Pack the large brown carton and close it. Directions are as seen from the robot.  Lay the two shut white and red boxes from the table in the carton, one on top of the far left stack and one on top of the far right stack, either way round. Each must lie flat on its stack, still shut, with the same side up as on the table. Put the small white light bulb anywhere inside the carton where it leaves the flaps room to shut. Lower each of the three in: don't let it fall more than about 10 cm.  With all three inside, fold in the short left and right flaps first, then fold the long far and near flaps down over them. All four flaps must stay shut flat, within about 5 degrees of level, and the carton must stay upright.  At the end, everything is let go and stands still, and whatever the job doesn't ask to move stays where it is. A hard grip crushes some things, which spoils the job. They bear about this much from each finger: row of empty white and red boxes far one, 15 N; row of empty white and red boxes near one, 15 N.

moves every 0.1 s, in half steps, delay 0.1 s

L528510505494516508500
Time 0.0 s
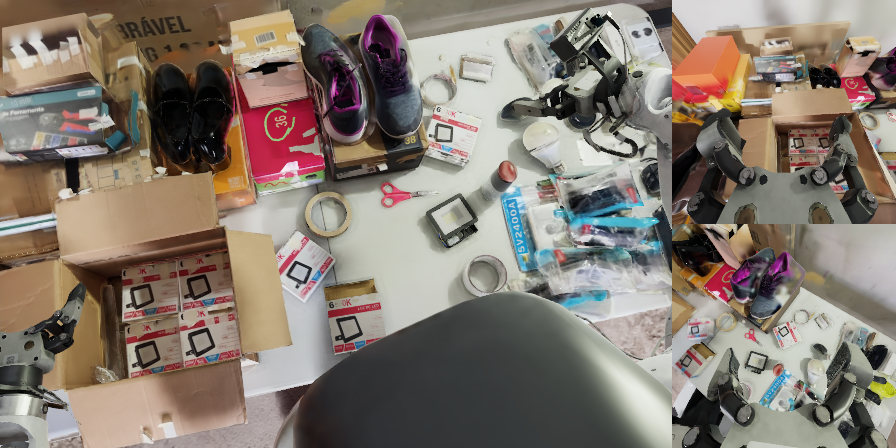C575 R573682361440559555568501573120e628681258 L394673274482528594598503518120e456701175

L557520509489530517500
R498516510494510498500e515482500 L583532514483544525500
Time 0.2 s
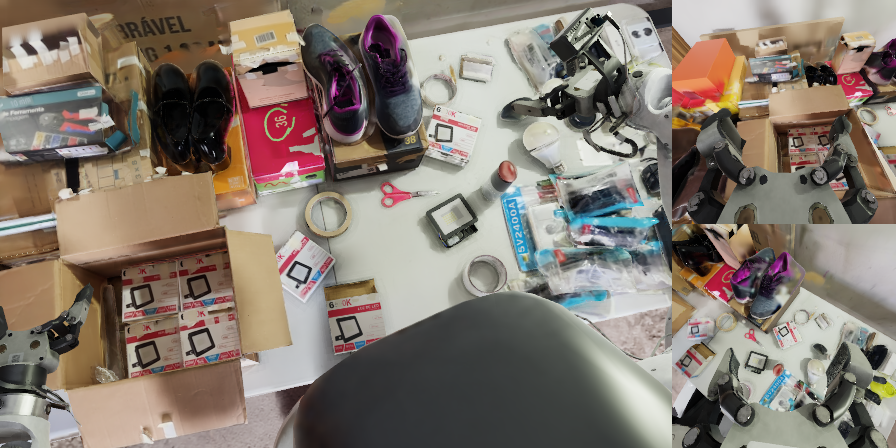C575 R573682361440559555568501573120e628680258 L400674275490531595599510507120e454701172

R497532518488522497500e516478503 L601536517479554530500
R493550521483526493500 L606540517478558532500e419464446
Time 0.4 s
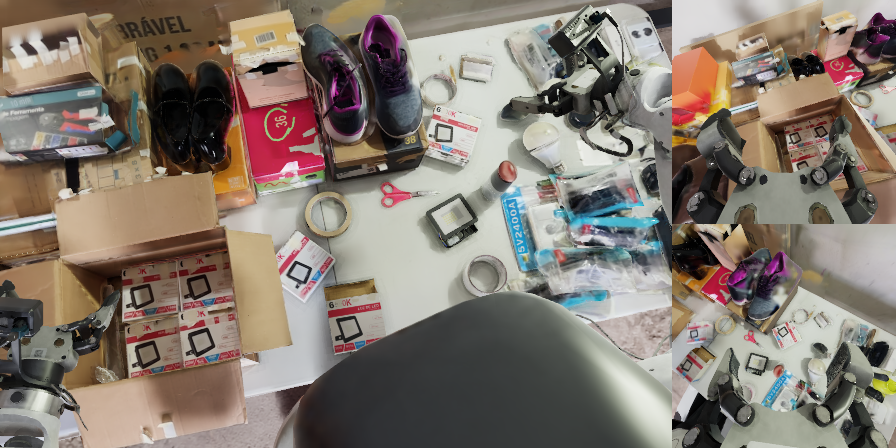C575 R573684363444560557573503569120e629679259 L408677276501535593598518492120e451700169

R488554523482530492500 L608540517478558532500e403454452
R488556529481534494500 L611546515475558533500
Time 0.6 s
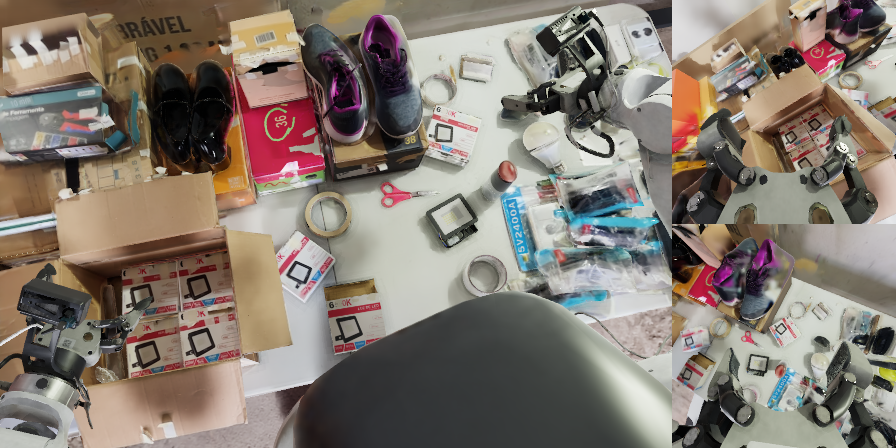C575 R572691366454567559582506557120e629678261 L422682279519546587589530465120e441695165

R488560534481536494500 L610540516477560534500
R488562534479538493500e480486548 L608536517477560534500e396438530
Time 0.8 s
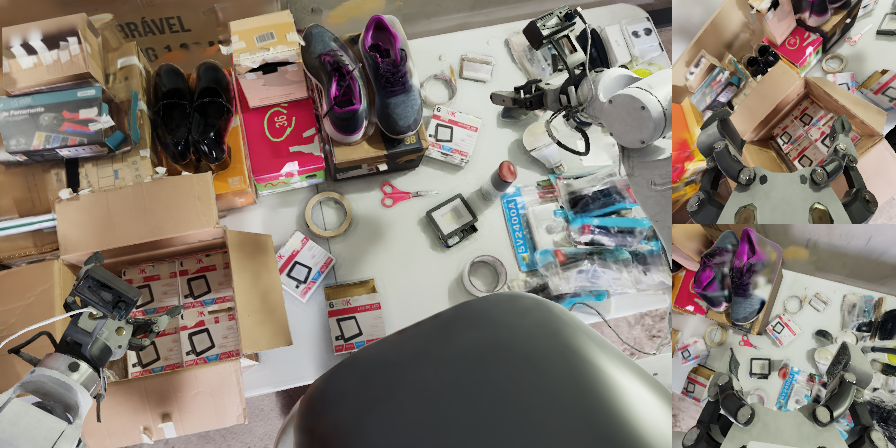C575 R572698369464572559589508544120e627677265 L434686280531556577575536444120e431690165

R484562532477538492500e470488555 L608536517477560534500e392428550
R487560536478538491500 L607540515477560534500
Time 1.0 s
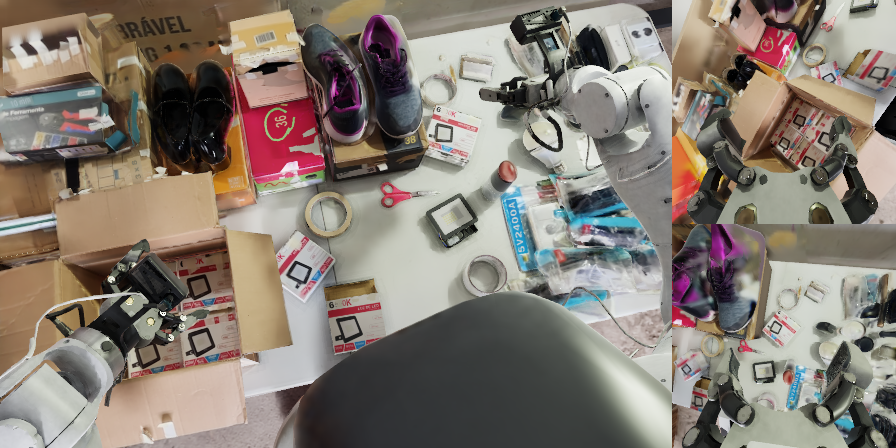C575 R571705372475578558595508529120e624677270 L445690282539566564556538426120e422684171

R484560537478540495500 L606538517479560534500
R483560536480538496500 L607534519481560535500e423398620
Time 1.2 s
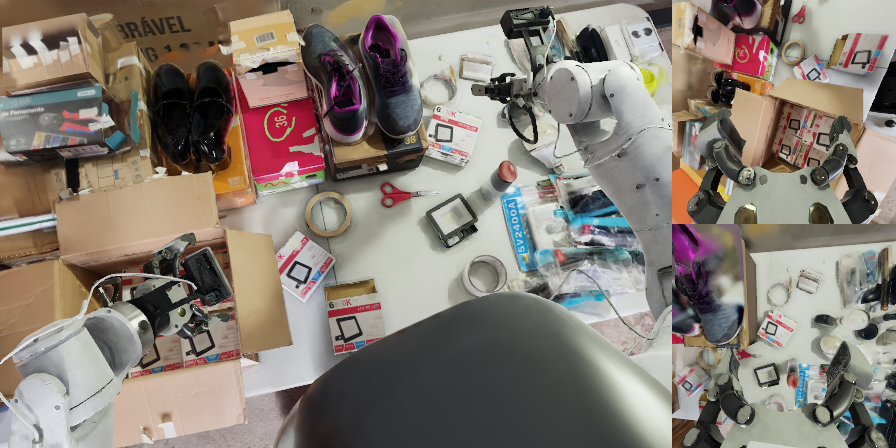C575 R571711376486583554599508514120e618677276 L457695283544575549534537414120e413677180

R481562535478538495500e432494558 L601536517479560534500
R481564533478538495500e428488556 L597548517478560536500
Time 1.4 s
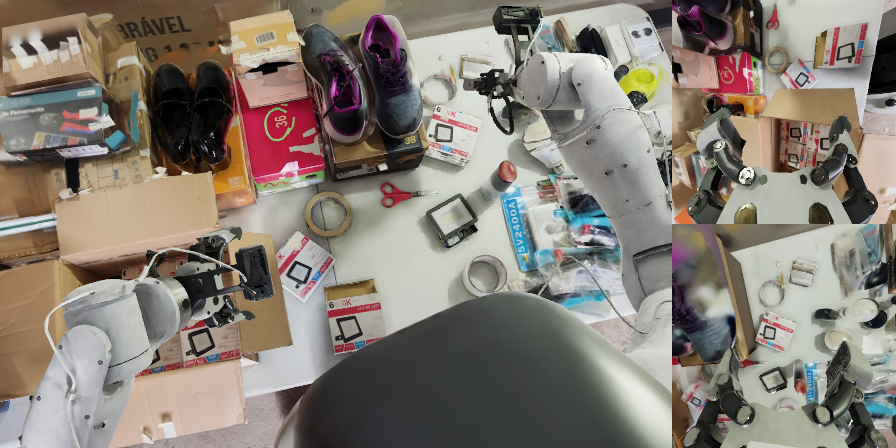C575 R570719379495587548600506498120e611677281 L468699284544583534511532406120e408666194

R485562535481536494500 L592556519479560539500e498336673
R485564531484530496500 L582582517478562541500e543326681
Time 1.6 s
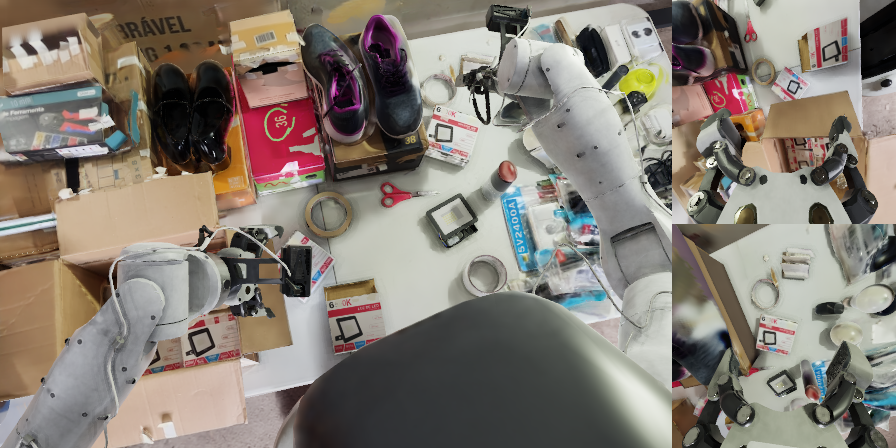C575 R569725382504591542599503484120e603677286 L479704285542589519489526404120e407653209

R485566526486524496500 L570604519479562543500e596334684
R488564519488518497500 L542630518483554541500e620392653
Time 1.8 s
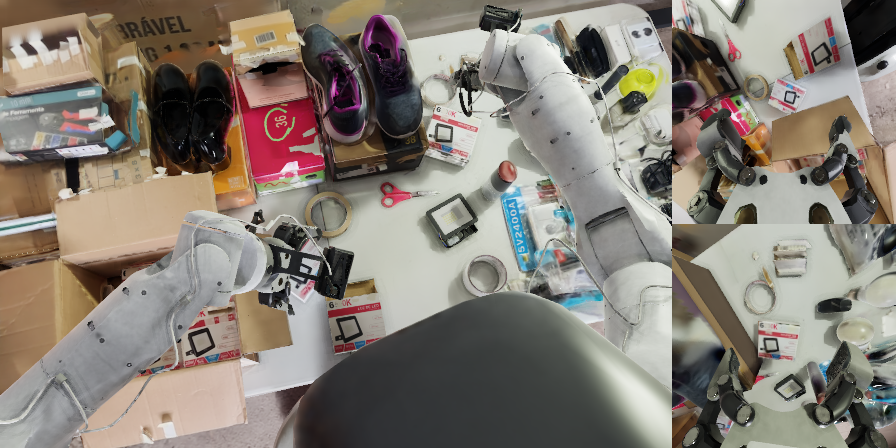C575 R568731384508592539597501477120e597676289 L487710286537593508472519406120e411642222

R487562514492514499500 L516640518487542536500e627460615
R490558513494510500500 L509636510487530525500
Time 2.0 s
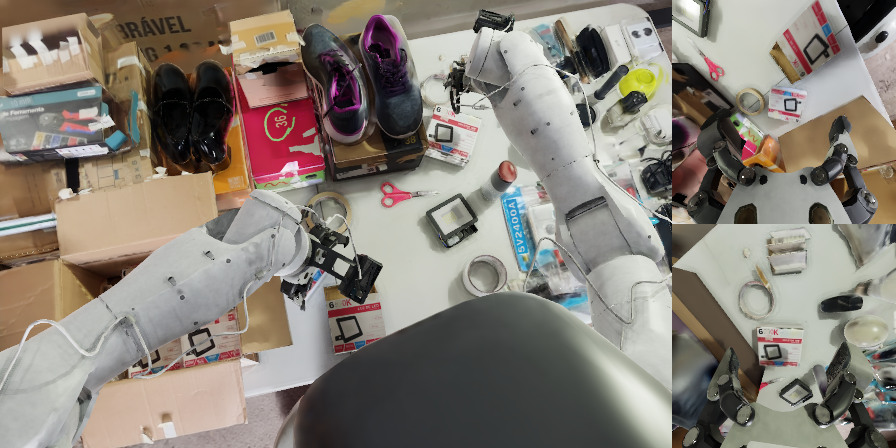C575 R567739386511593534595499470120e589676292 L491728288522597495450507414120e426634239

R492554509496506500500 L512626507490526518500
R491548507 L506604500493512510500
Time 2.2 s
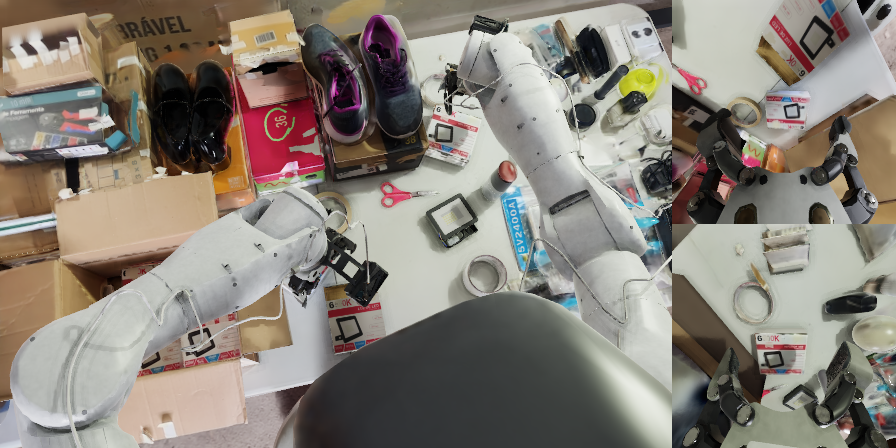C575 R566744388512594533595499468120e584675293 L493740289515598491441501420120e436637244

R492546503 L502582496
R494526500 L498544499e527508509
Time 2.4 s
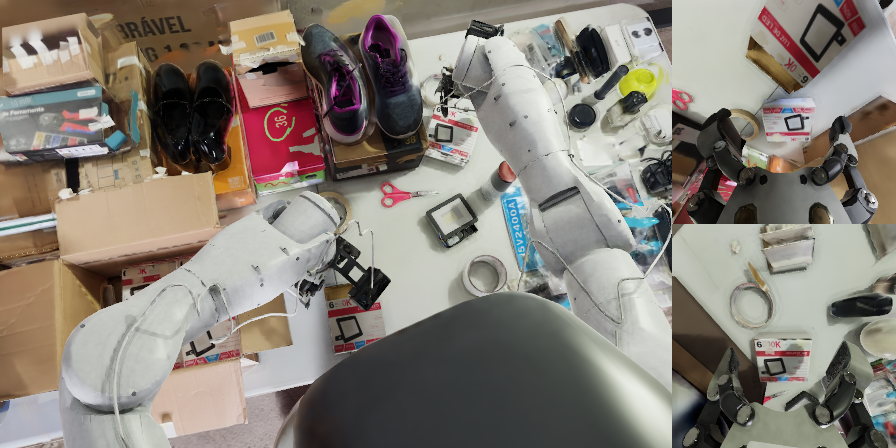C575 R566749388512594533595499468120e581675294 L493749289513599490440500420120e441642246

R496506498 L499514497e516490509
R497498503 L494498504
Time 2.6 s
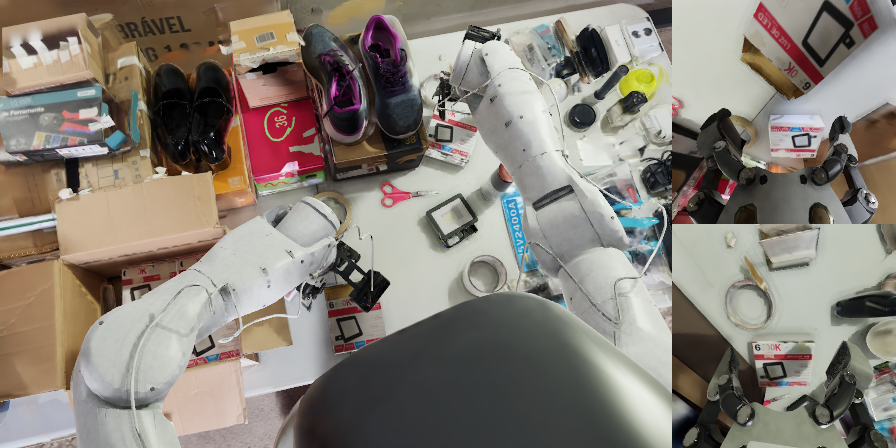C575 R565750388512594532595498468120e579674294 L493751288513598489440499420120e442642247

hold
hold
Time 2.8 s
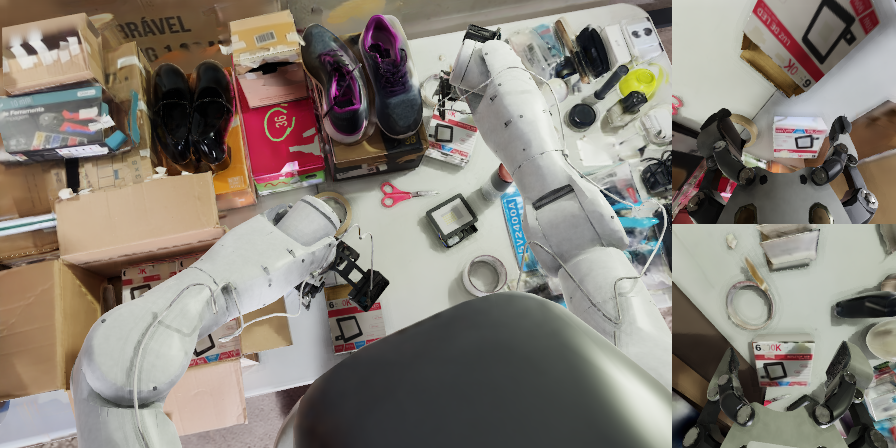C575 R565750388512594532595499468120e579674294 L493751289513599489440499420120e442641247

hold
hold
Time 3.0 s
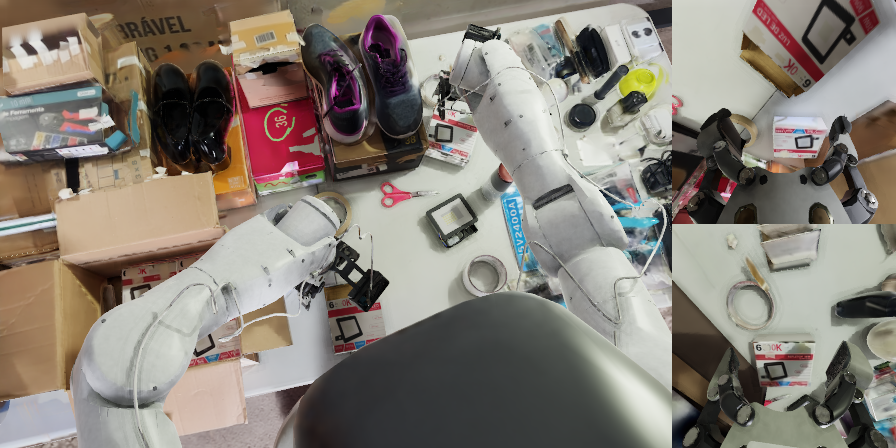C575 R565750388512594532595499468120e579674294 L493751289513599489440499420120e442642247

L497500512499482502500
L495500522499464502500
L493500532498448504500
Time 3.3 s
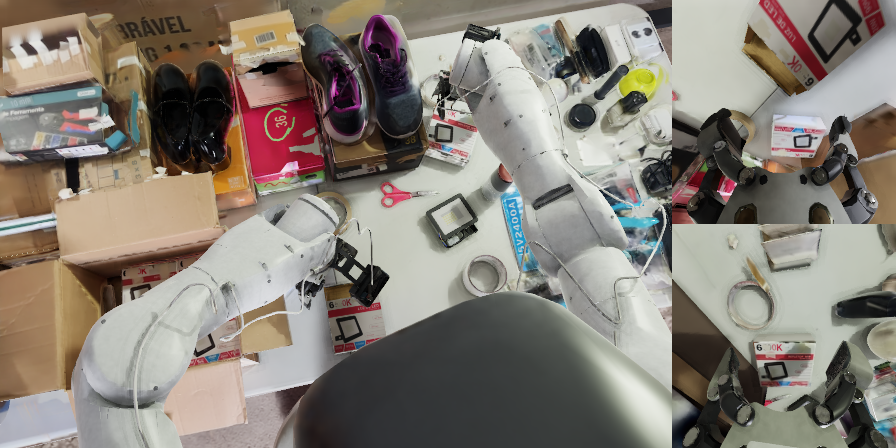C575 R565750388512594532595499468120e579674294 L492751291513599490451498413120e442643247

L491502537498438506500e515498506
L493502543500434506500e520496509
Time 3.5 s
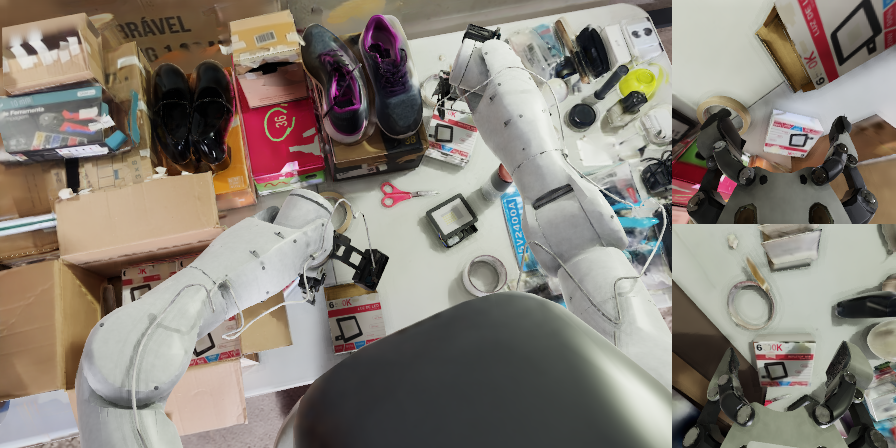C575 R565750388512594532595499468120e579674294 L492751294515599492474496404120e444643247

L486500544501434509500
L485500541500434506500
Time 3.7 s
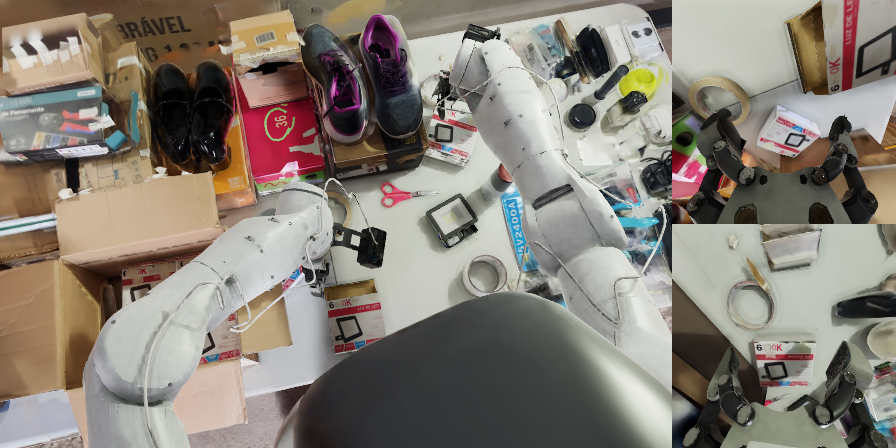C575 R565750388512594532595499468120e579674294 L490751299512599496499496400120e445644248

L487502540500434506500
R498516495 L480506537499434508500
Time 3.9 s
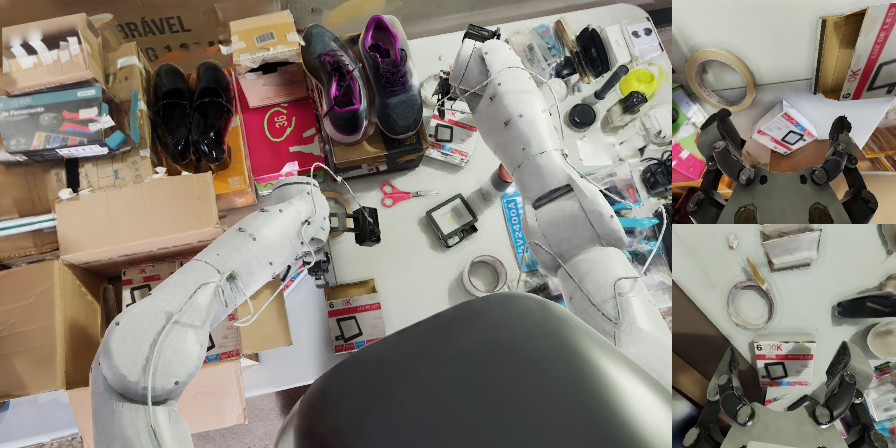C575 R565750388512594532595499468120e579674294 L489751304510599498524496403120e447645248

R495530491 L475510533499434508500
R494540484 L465514531498434510500e518540494
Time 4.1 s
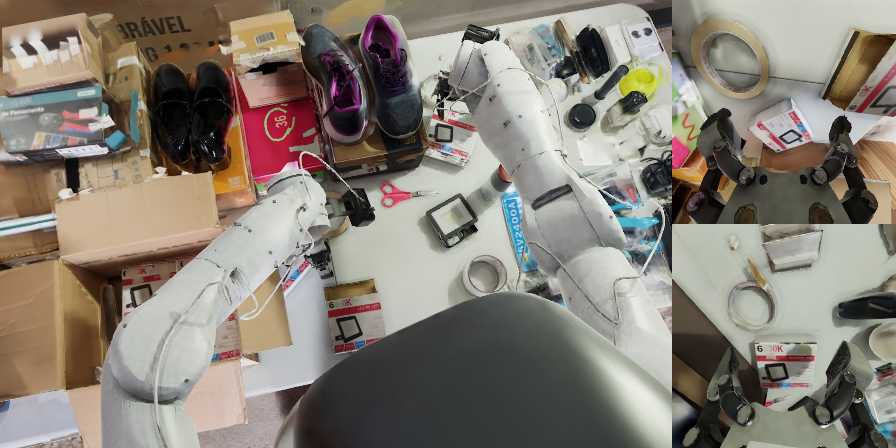C575 R565752388512594533595499468120e578674294 L486751307508600500542496409120e448647248

R495538485 L460516529496434509500e526546494
R496534483 L467530510496450505500
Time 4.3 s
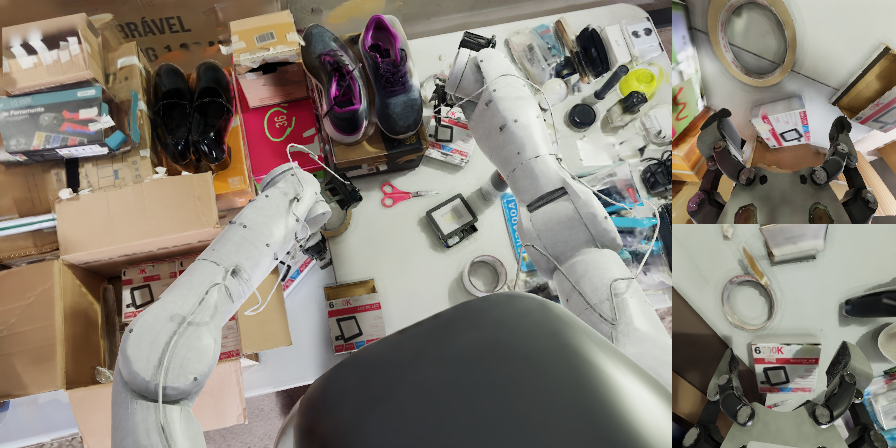C575 R564755387512594533595499468120e577675293 L482753310503600500563498422120e450651247

R496530483 L467540495498468504500
R494526482 L474544480499484502500
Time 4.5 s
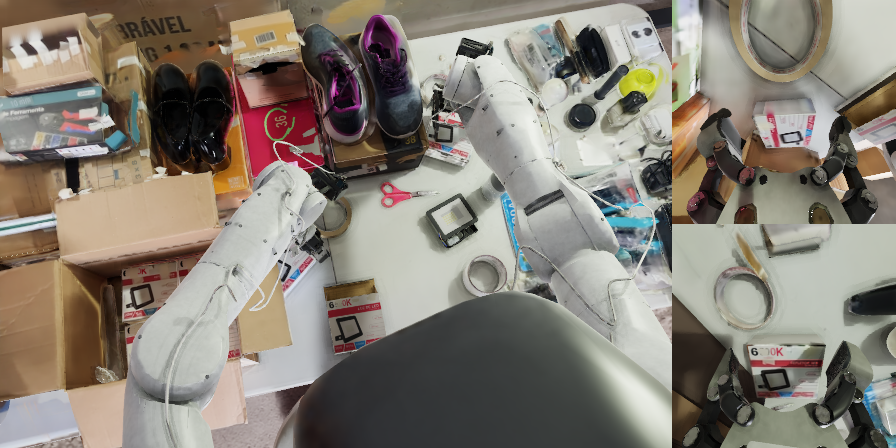C575 R563759385512594532595499468120e577677292 L477757311501600500576499435120e451655246

R494522484498498499500 L478544475
R495518485 L482538475
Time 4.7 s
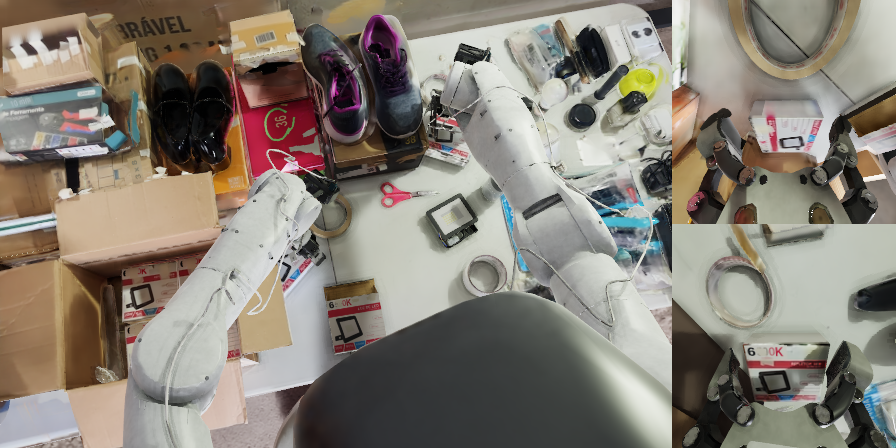C575 R563761384512594532595499468120e577678291 L475760310501600500578499437120e451656246

R495516485 L485532479
R498510488500500500495 L492518488500500500495
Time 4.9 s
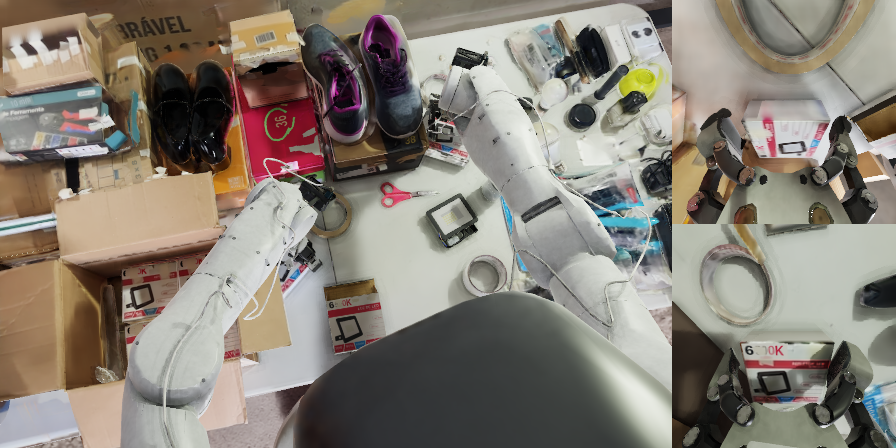C575 R562763382512594532595499469120e577679290 L473764307501600500578499437120e449658245

R502504496500500500495 L496508494498500499495
R504500500501502498492 L501502498500502500492
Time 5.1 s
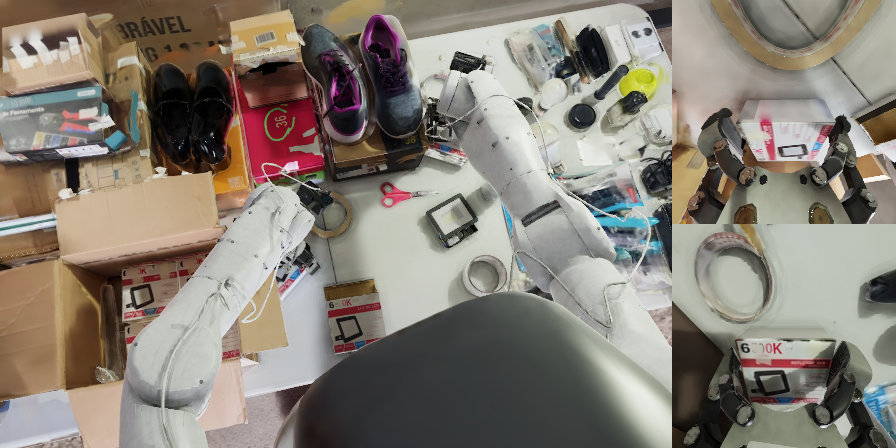C575 R562763382511594532595499469117e577680290 L473765307501600499578499437117e449658244

R504500500501502498492 L498502499500500500492
R503500499500500500495 L498502499500500500492
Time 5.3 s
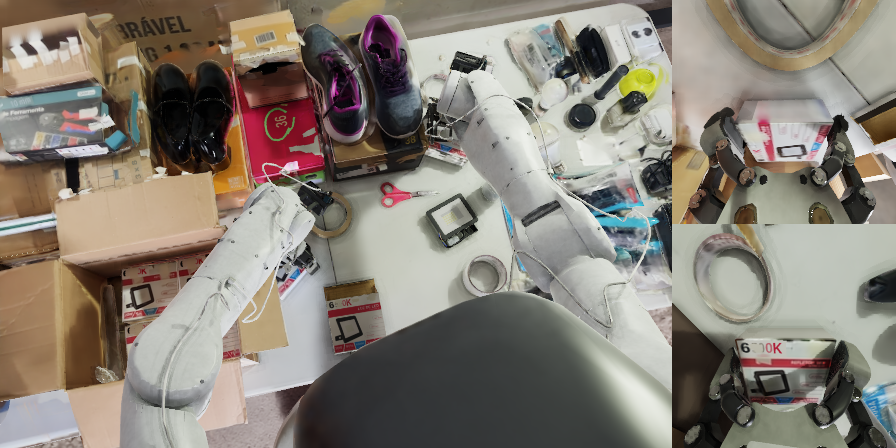C575 R562763382512594532595499468116e577680290 L474765306501600499577499437114e449658244

R501502498500500500495 L496502500499500502492
R503500499500500500506 L496502500499500502495
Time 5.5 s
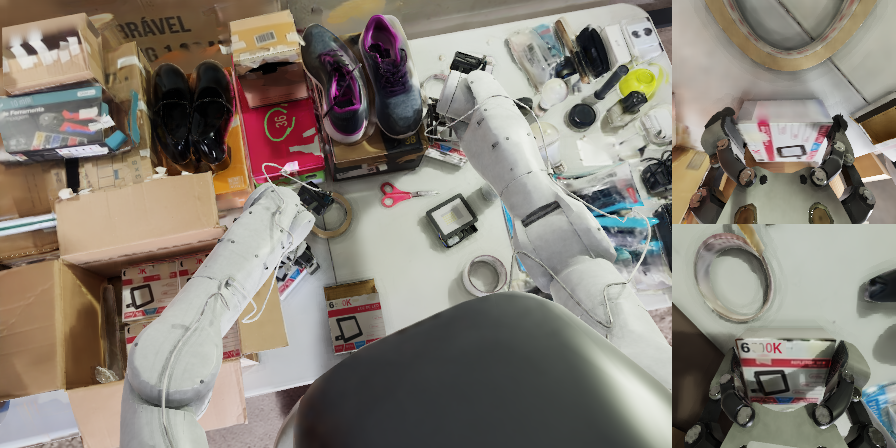C575 R562763382512594532595499469116e577680290 L474765307501600499577499437113e449659244

L496502498500500500495
L498500499500500500506
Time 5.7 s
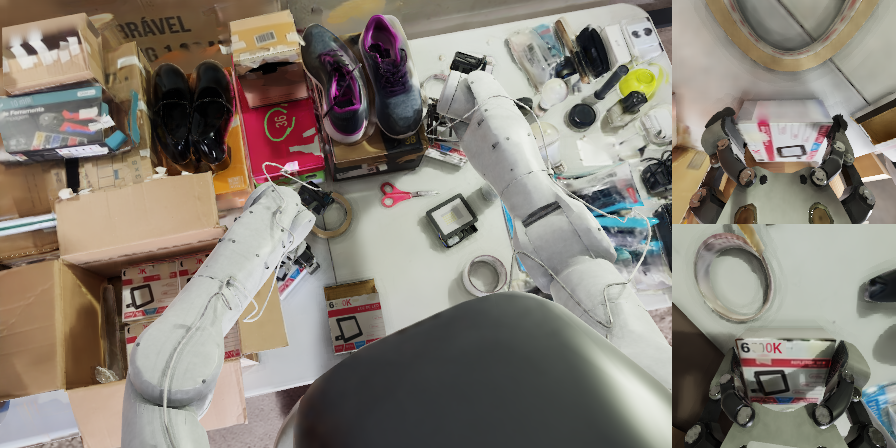C575 R562763382512594532595499469116e578680290 L474765307501600499577499437113e449659244

hold
hold
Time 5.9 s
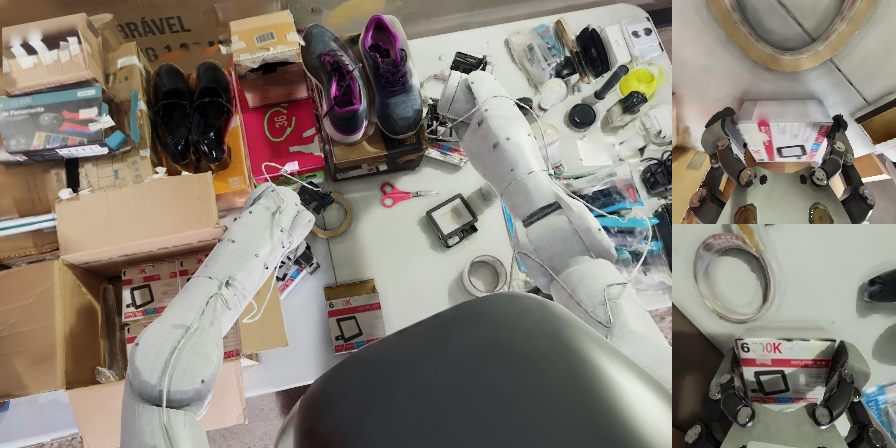C575 R562763382512594532595499469116e578680290 L474765307501600499577499437113e449659244

hold
R510474502 L513476501500504500500
R517446505 L528450505500508500500
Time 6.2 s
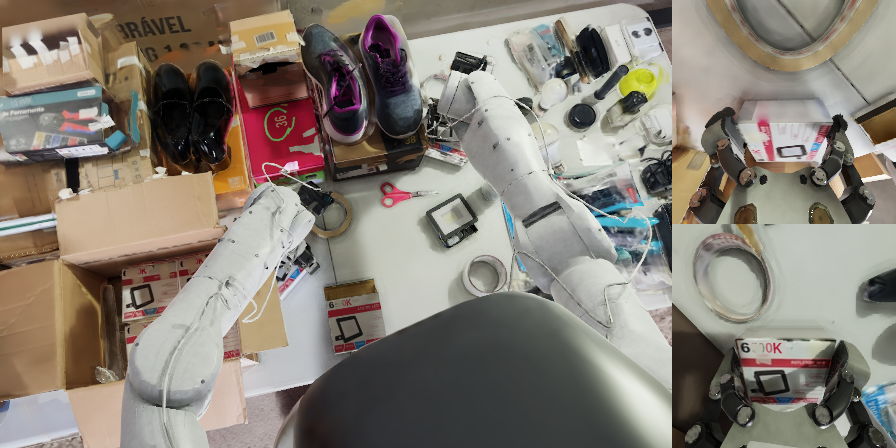C575 R562763381512594532595499469116e579680290 L474765306501600499577499436113e449658244

R525416508505498498500 L565446517503530499500
R523402503508496497500 L595458521503550499500
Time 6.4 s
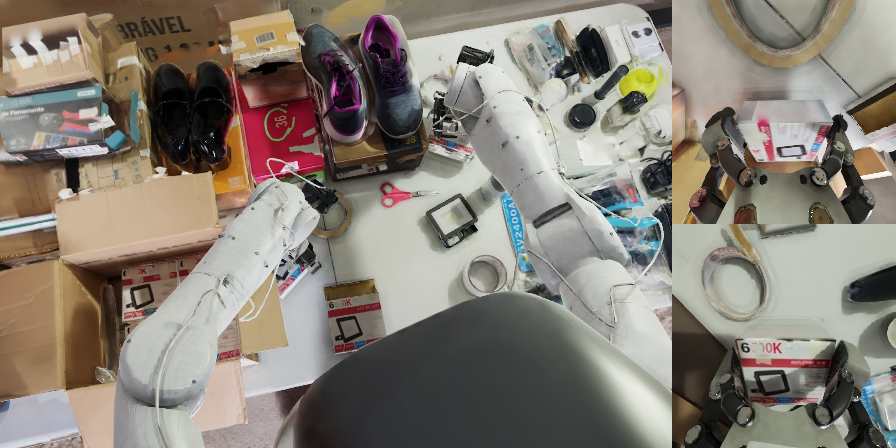C575 R565754382512594532595499468116e585680289 L478758308500600499571500430113e450655246

R524394499510494496500 L606450512503562497500
R524392499512494497500 L593434507507566499500
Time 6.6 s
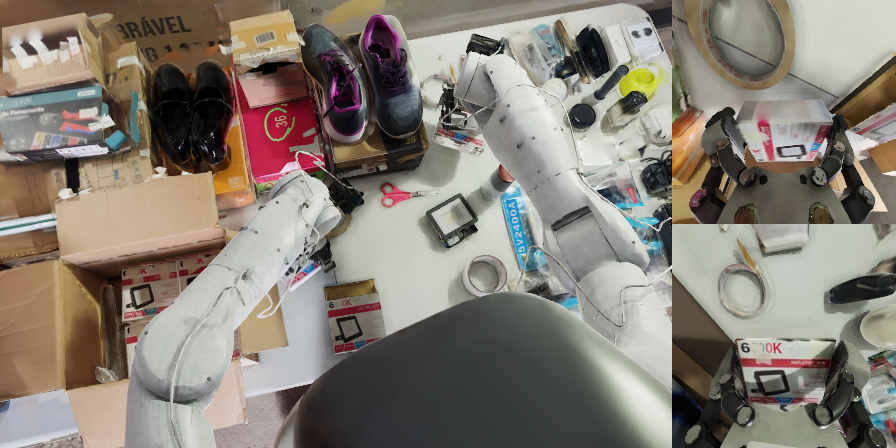C575 R567746381512593534595498469116e590680288 L486756308500600499558499419113e453653247

R519396476512486497500 L561406500513566501500e467446506
R512402451512478497500 L541388489517566501500e436434497
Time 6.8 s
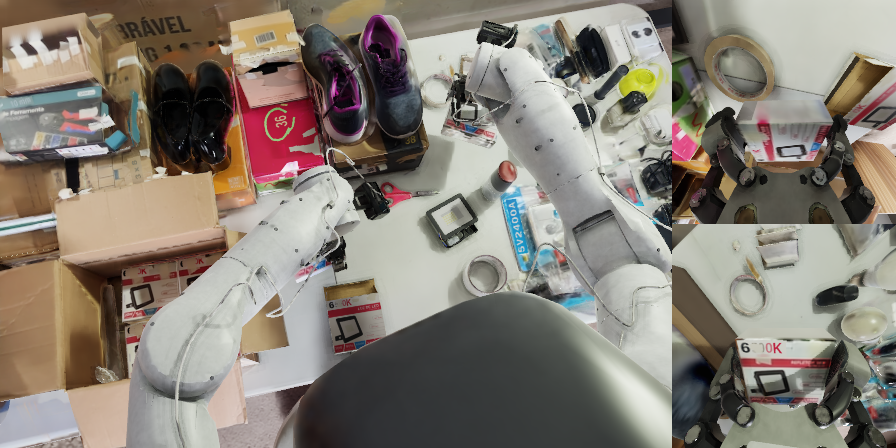C575 R570732379512591539596499473116e601678286 L495746308499600504531504405113e451646249

R494438411510466498500e598500444 L515374485521562496500
R480468383507456499500e598502427 L498368480522562499500
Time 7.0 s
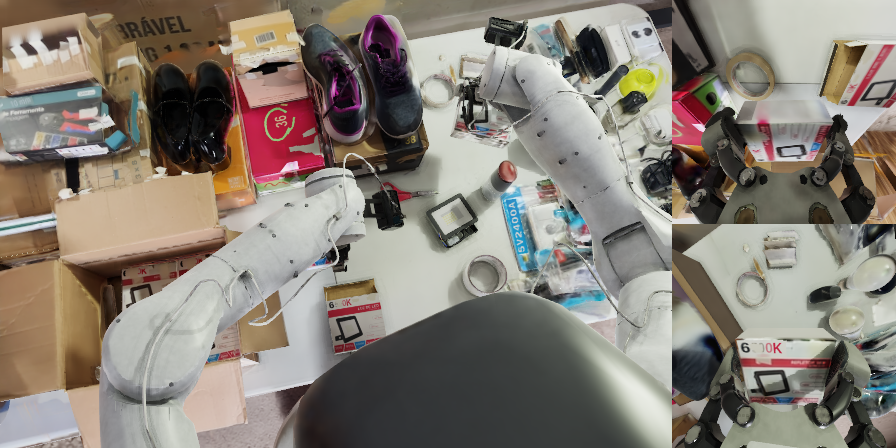C575 R570723372508589544599499484116e611678281 L496734307501599511509511401113e444639248

R460494368503448497500 L469382472518562503500
R452500373503448497500 L455398463513564505500e413432450
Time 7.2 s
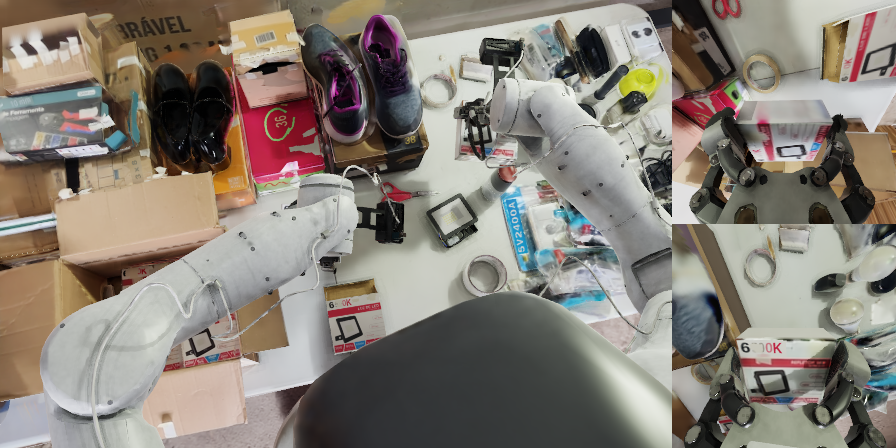C575 R566722359500589546600499502116e619677274 L493722304503598518486518403113e435630244

R431512382500448500500 L432420456508564508500e413448439
R421518390498448499500 L423434452503562508500
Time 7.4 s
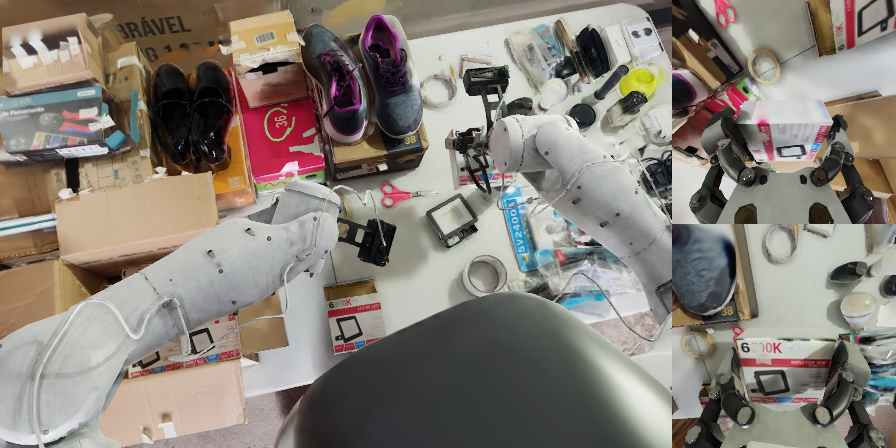C575 R559723347492589546598499521116e624677270 L485714300504598520462520410113e426625238

R410528399496450498500e508496492 L405452447498562510500
R406536404496450498500e493502506 L396464447495564511500
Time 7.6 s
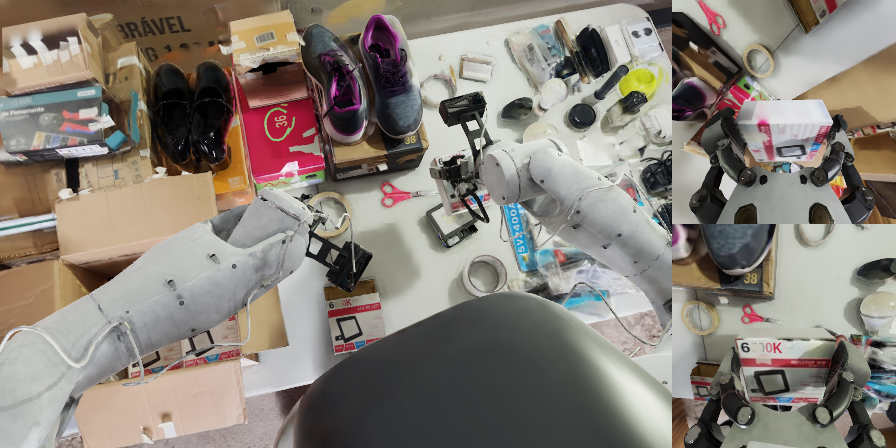C575 R549726336484589542592499538116e625677268 L476709295506598520443520420113e419619232

R404552418493456495500 L373480442489566515500e472402432
R403564433493462495500 L352492433482570516500e484404435
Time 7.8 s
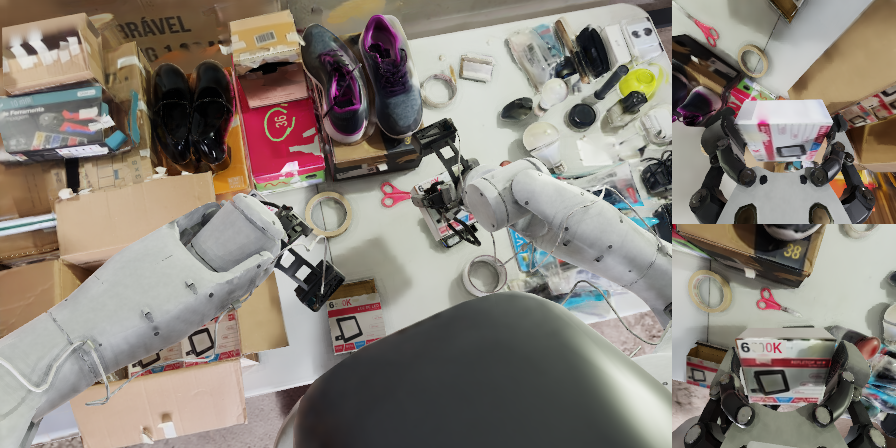C575 R540731328479590538585497553116e623679269 L468707292506598518429517432113e416612226

R402578445491468496500 L333504427477574518500e493414440
R407588454490474493500 L317510420474578520500e494430448
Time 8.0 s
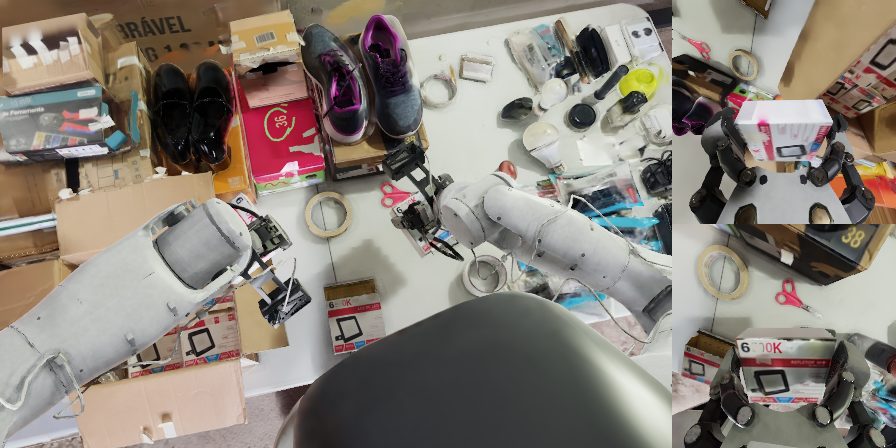C575 R533737323477591533579498561116e618682270 L460707289507599515418514444113e415607223

R423574465492480494500e437528521 L335510428474564520500e496454459
R440556472493484497500e450516520 L375506447480542516500
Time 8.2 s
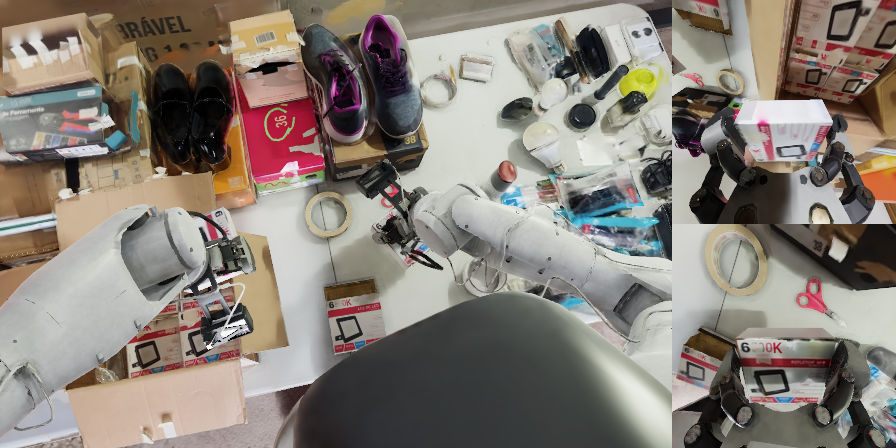C575 R522748318477593527573499569116e610687272 L438709280501600503404502472113e414601218

R468526493499492497500 L450502479493518506500
R487508499 L489498495
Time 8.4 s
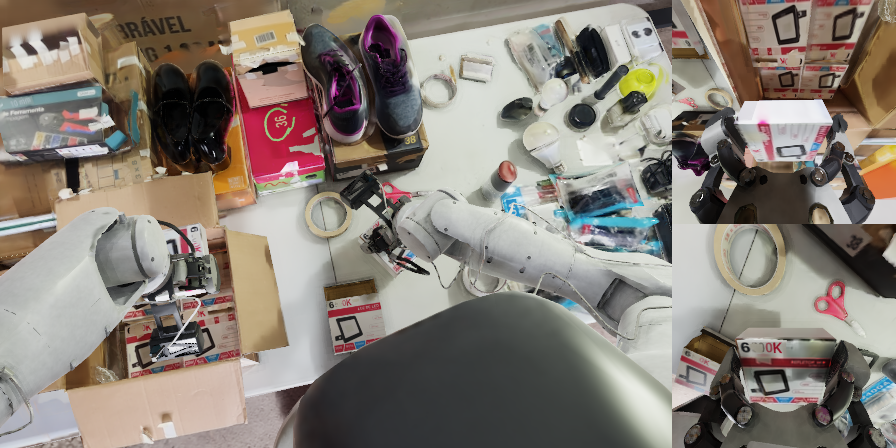C575 R519751316477594525570498571116e607688273 L431710278499600500402499479113e414600216

R497498503 L503498499
L503498497
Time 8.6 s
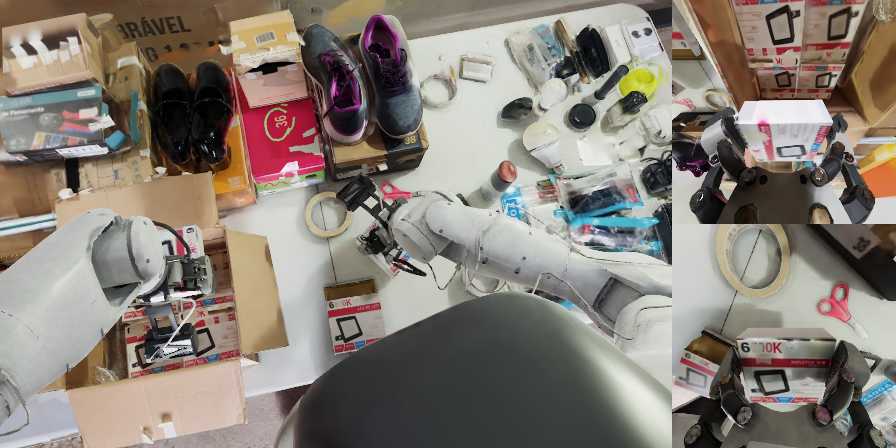C575 R518751317477594525570498571116e606688273 L431709278498600500402499480113e414600216

L503498497
L503498497
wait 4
L504530502
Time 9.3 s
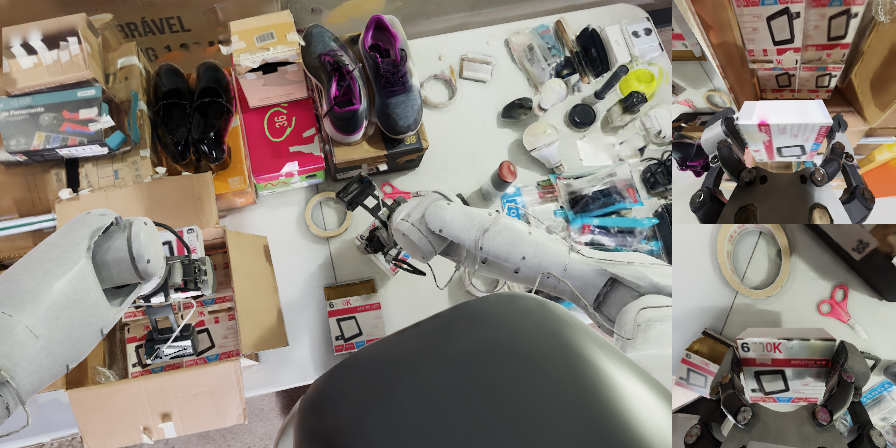C575 R518751317477594526570498571116e606688273 L432709277499600500402499480113e414600216

L507560505
R500516500 L507582503
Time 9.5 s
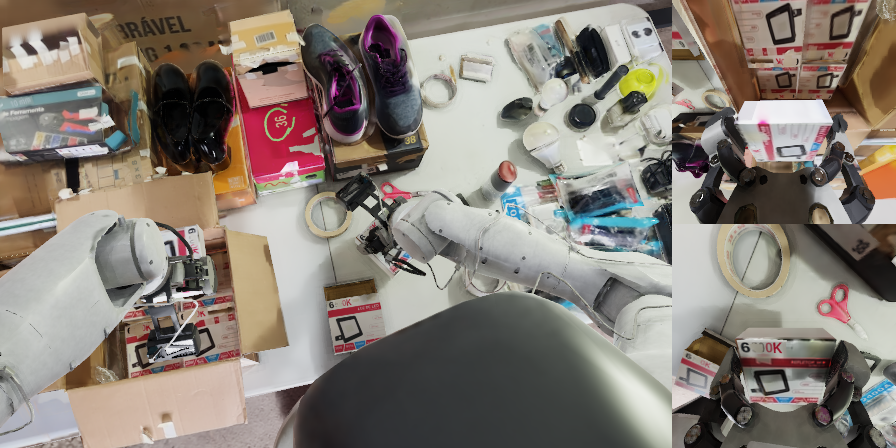C575 R518751317477594526570498571116e606688273 L432715278498600501402499480113e414603219

R500532500 L507590503
R502540496 L507590503
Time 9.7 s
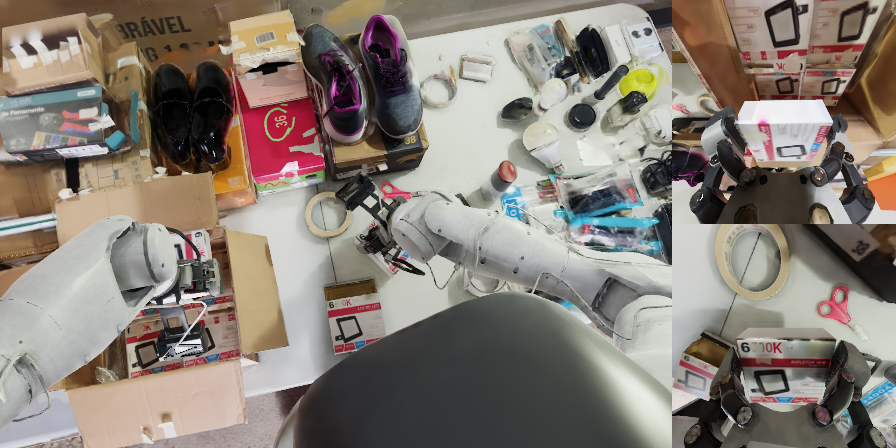C575 R518752317477594526570498571116e606689273 L432721279498600501402499479113e414606221

R502538496e498502499 L507588503
R502534496e497500501 L506576502
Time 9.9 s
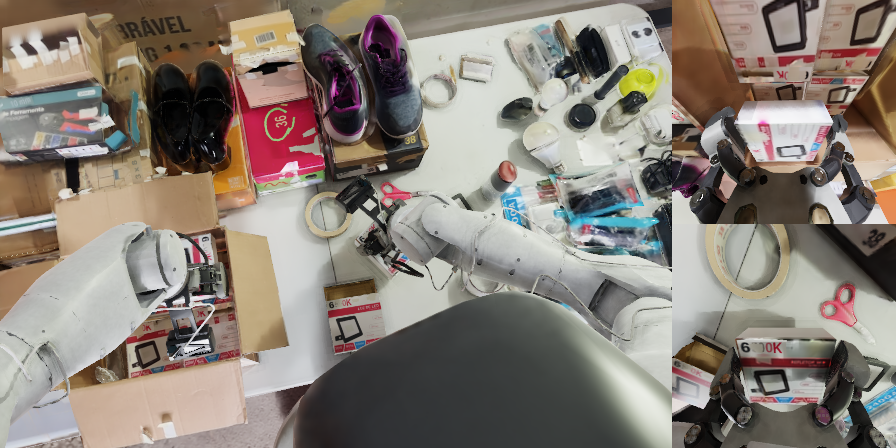C575 R518756317477594526570498571116e605689272 L433730279498600500402499479113e415612225

R503530499 L503568499
R502524501 L501550498
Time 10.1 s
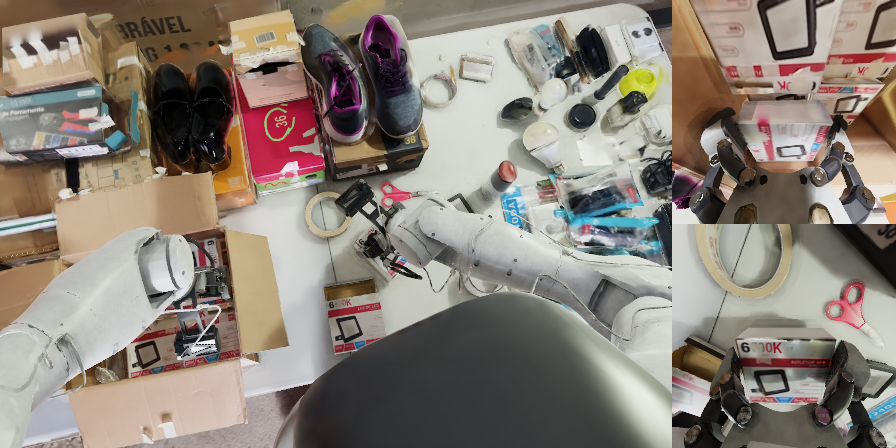C575 R518760317477594526571498571116e605690272 L433739279499600500402499479113e415618228

R499522497 L501538498
R501512498498498499514 L500520500500500500514
